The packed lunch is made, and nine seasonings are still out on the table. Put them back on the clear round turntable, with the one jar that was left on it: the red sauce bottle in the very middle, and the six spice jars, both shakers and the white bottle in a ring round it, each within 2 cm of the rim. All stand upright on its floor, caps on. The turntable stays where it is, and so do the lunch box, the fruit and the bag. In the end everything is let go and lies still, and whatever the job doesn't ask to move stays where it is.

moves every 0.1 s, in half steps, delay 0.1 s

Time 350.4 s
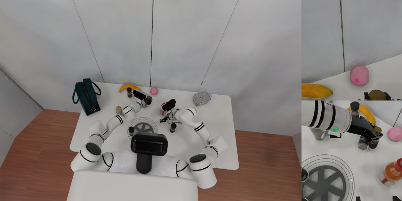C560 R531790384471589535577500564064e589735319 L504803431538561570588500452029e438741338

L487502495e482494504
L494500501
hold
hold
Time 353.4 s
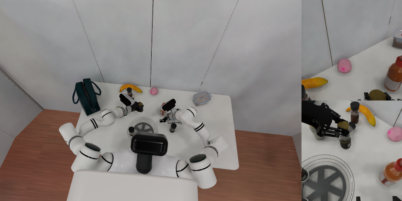C560 R531790384471589535577500564064e589735319 L491788408554562557572500431029e404731330

L535504430500538500490
L533512436500534498490
L518530464500522500490
L509544487500510500490
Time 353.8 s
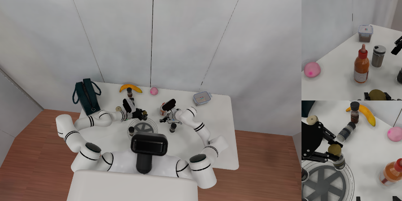C560 R531790384471589535577500564064e589735319 L499790391569562538548500412029e399719335

L504544500e522502520
L506536501e519510512
L506524501
L504516502
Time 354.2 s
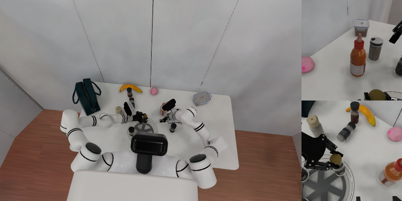C560 R531790384471589535577500564064e589735319 L499800389570562535545501410029e404716341

L504504504
L502500504
hold
L498498504e497506494
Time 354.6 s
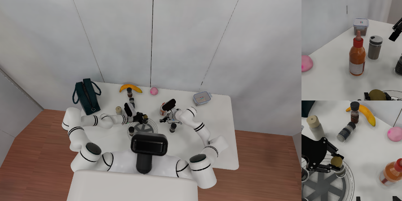C560 R531790384471589535577500564064e589735319 L500801389571562535544500410029e406715343

Le495508492
hold
hold
hold
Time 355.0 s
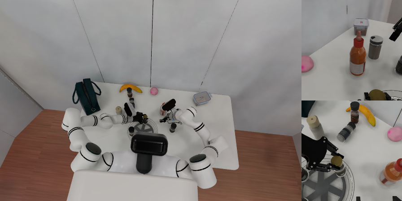C560 R531790384471589535577500564064e589735319 L499801389570562535544501410029e406716343

hold
hold
hold
hold
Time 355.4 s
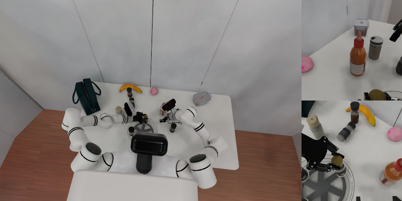C560 R531790384471589535577500564064e589735319 L500801390571561535544501410029e406716343

hold
hold
L500500500500500500515
L500500500500500500515
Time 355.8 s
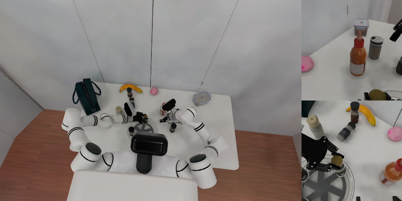C560 R531790384471589535577500564064e589735319 L500801390570562535544501410029e405716343

L500492500500500500514
L500484500
L500466500
L498456498
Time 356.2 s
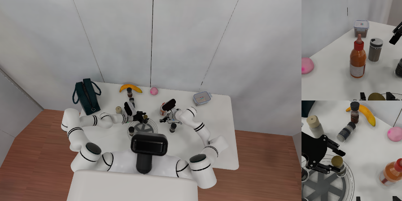C560 R531790384471589535577500564064e589735319 L500798390571561535545500410044e404716341

L489446505498492502500
L479444510497482506500e470542449
L466474522493468511500
L461506528492458515500
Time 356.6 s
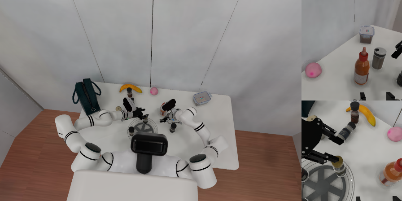C560 R531790384471589535577500564064e589735319 L498787392566563541553499415044e400721335

L459528531490452515500
L465528530489452513500
L465532530485452512520
L469530532485452512520e575548508
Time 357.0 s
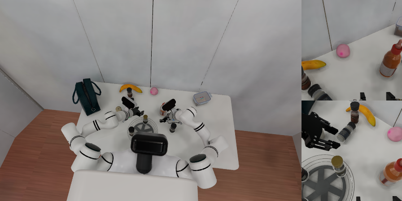C560 R531790384471589535577500564064e589735319 L489791399542573554579499439047e408734331

L467530534485450510514e580538513
L471534529485450506500
L469532532485452506500
L469530532482452504500
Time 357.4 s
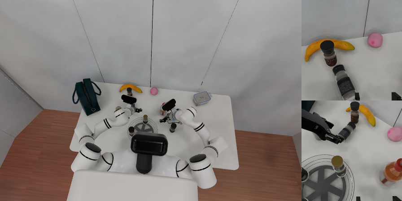C560 R531790384471589535577500564064e589735319 L480798406516581556596500473063e422740334

L475526531484456502500
L477524529486460502500
L484518522490470501500e532468539
L492512515492480501500e520466534
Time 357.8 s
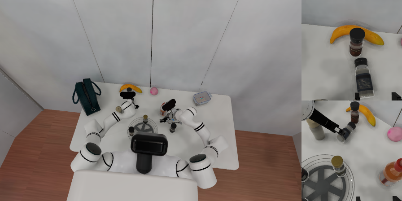C560 R531790384471589535577500564064e589735319 L473805412498587549600499505063e433738340

L495502513496492500500
L501498506
L502498502
hold
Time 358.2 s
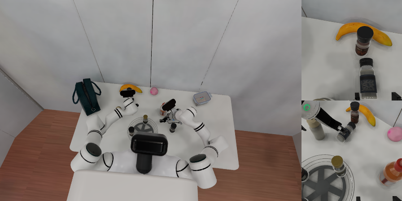C560 R531790384471589535577500564064e589735319 L472806414495588546599500511063e436734343

hold
L501516510
L500536520
L499554526500502500500
L501562532
L501558530
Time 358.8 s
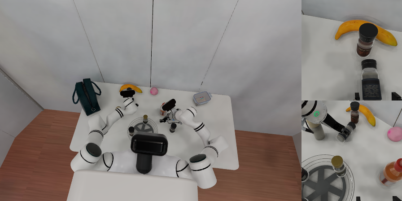C560 R531790384471589535577500564064e589735319 L471814419495588546599500511063e439734344

L507548525e539486510
L508532519e531486511
L507520513
L509510507
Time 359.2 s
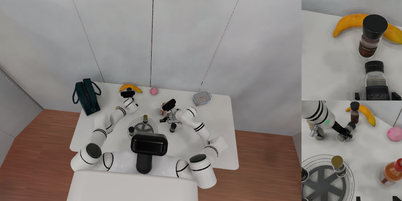C560 R531790384471589535577500564064e589735319 L471823423495588546599500511063e446732345

L506506501
L504500502502502500460
L502500500500502500460
L500498498500502502460
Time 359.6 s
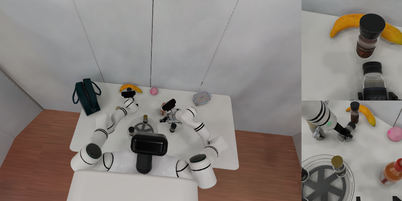C560 R531790384471589535577500564064e589735319 L472824424496588547599500510047e447732345

L498496498500500502460
L499474494500506500460
L499454488500510500460
L493452491502526502490e422492505
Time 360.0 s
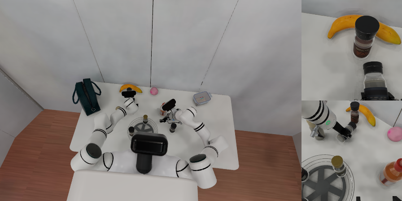C560 R531790384471589535577500564064e589735319 L473820423497588547600499507041e443732345

L491462493502542502490e420486503
L493464495506548501490
L497464494512548499490
R494492505500504504500 L506466485520550496490
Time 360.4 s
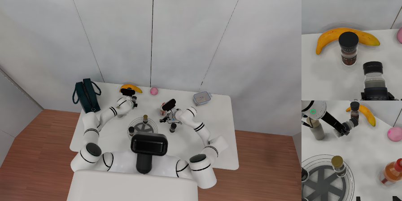C560 R531790384471589535577500564064e589735319 L473813421508587548598501482041e430731345

R487484511501506510500 L506466483525546493490
R474474519502508518500 L510468479529544491490
R464468524501510526500 L514466476533542486490
R457462529500512532500 L515466474534540484490e433508437
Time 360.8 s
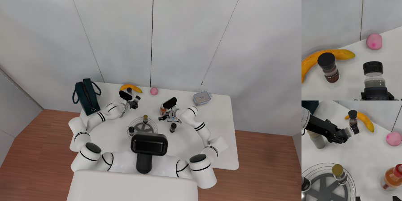C560 R528786386465586538580506560064e588736319 L478804418534575557584504445041e412731337

R453458531498512536500 L517466472536536482490
R451454532494510539500 L521466472536532476490
R451454533492510539500 L523466469535534474490
R451454533490508537500 L519460476537530472490
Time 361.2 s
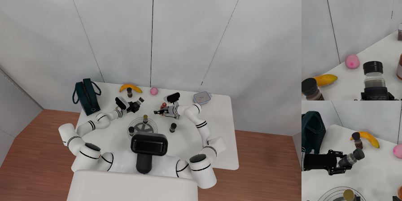C560 R521779392450577539581525554064e586737319 L482799412556556561569509428041e402731328

R453456529488506538500 L526454479539530472490
R458462525489504531500 L533460472535528472490
R464468520489504527500 L535466468531526472490
R471474515492502519500 L531474472522518478490
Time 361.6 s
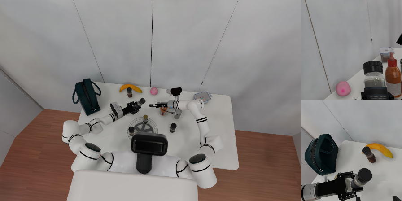C560 R512770399433565536573550546064e583736323 L486791408578525558555518418041e404729332

R479480512494502515500 L528482477514514484490
R489490505497500508500 L519490486507508491490
R494496503 L509496493
R496498500 L507498493
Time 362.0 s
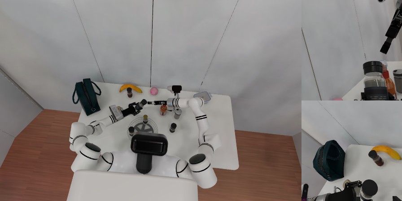C560 R509767400428561534569558543064e581735325 L489788405583513554551521416041e410735332

R496496500 L504498496
R498498500 L504498496
L504500496
hold
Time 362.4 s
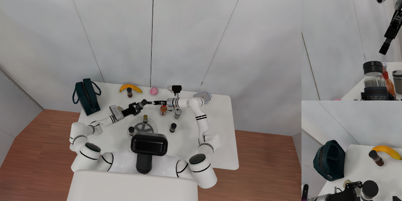C560 R509767400428561534569558543064e581735325 L490788405584512553550521416041e410735332

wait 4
R487510507
R473522513502500498500
R460534516
R454540519504500498500
R458536519
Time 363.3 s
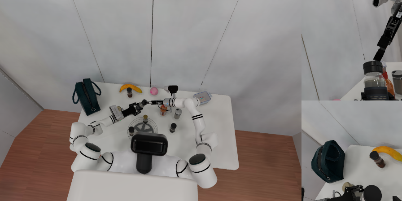C560 R503772404429560536570557543064e577736326 L490788404584512553550521416041e410735332

R461532514
R473522511
R481516506
R490510505
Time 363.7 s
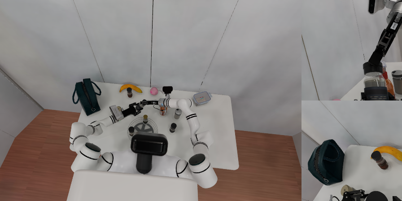C560 R497777407429560536570557544064e571737327 L490788404584512553550521416041e410735332

R494506501
R498504500500500498460
R498502500500500498460e506494503
R498502500500500500460
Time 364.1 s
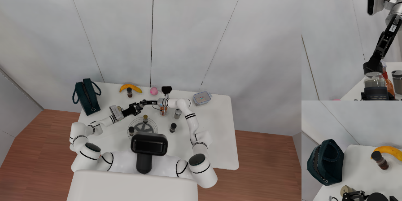C560 R496778407429560536570556544045e570737328 L490788404584512553550521416041e410735332

R502500500500500500463
R502500500500500500463
R502500500500500500463
hold
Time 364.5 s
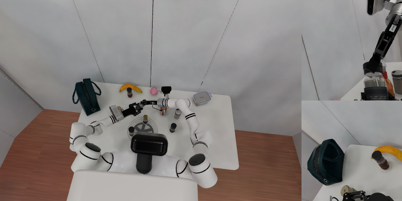C560 R495778407429560536570556544038e571736328 L490788404584512553550521416041e410735332

hold
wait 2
L498500502500500500524
L498500502500500500524
L500500500500500500521
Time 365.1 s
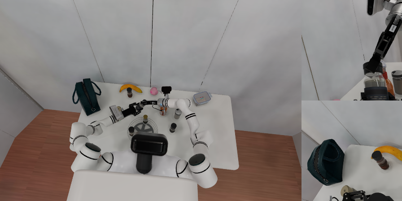C560 R495778407429560536570556544038e571736328 L490788404584512553550521416042e410735332

L500502500500500500506
hold
hold
hold
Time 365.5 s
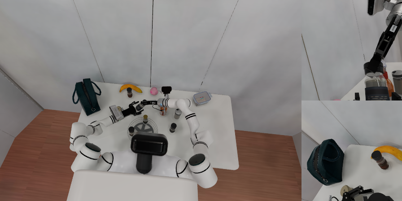C560 R496778407429560536570556544038e571736328 L490788405584512553550521416063e410735332

R510494501503498494490 L487498491
R520488502507496487490 L474496483
R532482500512494479490 L458494486491498509500
R540480498515492474490 L453492495482496516500
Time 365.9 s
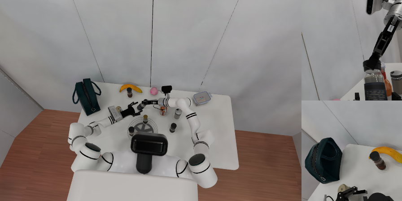C560 R498777407432563537573550547038e573735329 L488787402584513552550520415063e407732331

R545484487517490468490 L448488518471492525500
R548490477516488462490 L451492530463488532500
R546500463514484458490 L455488549465480532500e469402526
R544504457514482458490 L452496562465472530500e493414531
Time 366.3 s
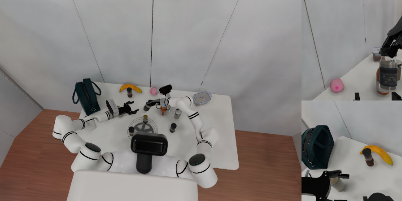C560 R506774403445574539577527558038e578732329 L480786404577538551553508415063e396716334

R533508456510482463490 L452506574473462525500
R526510461507484469490 L453508582476456521500
R517508470504488477490 L456520579479452512500
R513506474502492484490 L463520583485452508500
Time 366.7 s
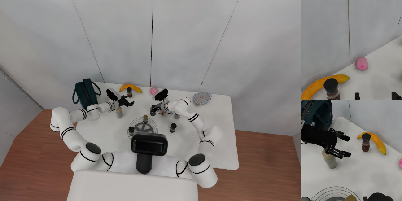C560 R512776394459583538573505568038e581728330 L470787420553560560574502432063e397707339

R507502487501496490490 L467530570488454503500
R504500496 L473530561492458503500e545572505
L484524542494470501500
L487522528496478500500
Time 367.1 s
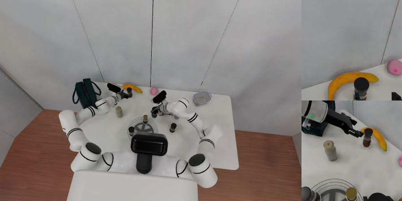C560 R513776392463585537571500570038e581727331 L464790434533565568590501456063e404717341

L494508515498490500500
L502502504
hold
hold
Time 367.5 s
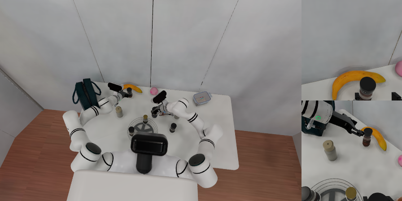C560 R514777392463585537571500570038e581727331 L462793437527567569593500464063e408720342

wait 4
R488500485
R474498469
R467530459
R470560463
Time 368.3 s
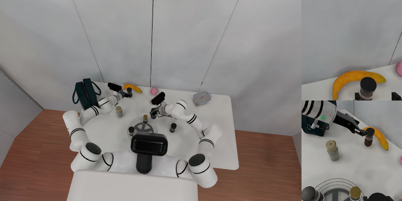C560 R512776389464585538572500570038e581728331 L462793437526567569593500464063e408720342

R481576474
R486574485
R495568494
R495562494e490534467
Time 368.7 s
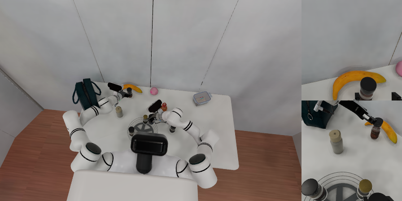C560 R508791384464585538571499570038e579736325 L462793437526567569593500464063e408720342

R496548498e491528473
R496542496
R496526498
R498520498
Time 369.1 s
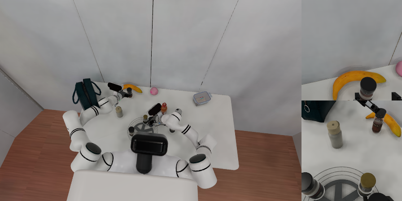C560 R508799384464585538572499570038e577741321 L462793437526567569593500464063e408720342

R496510498
R496504498
R496502498
hold
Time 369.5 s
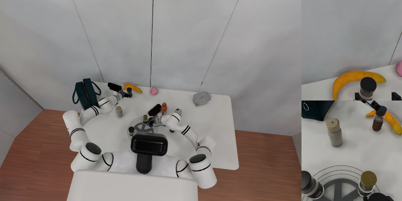C560 R508802384464585538572500570038e577741320 L462793437526567569593500464063e408720342

hold
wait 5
R500500498500500500516 L504514514
R500500498500500500516 L509526527
R500492498500500500514 L520536536
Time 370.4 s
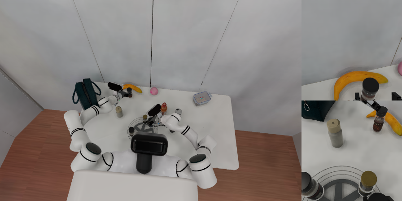C560 R507802384463585538571500570044e577741320 L461795439526567570594501465063e410720343

R500480500 L529540541
R500462504 L528538539
R502450504 L530530535
R521444508500506500500 L523518526e556512512
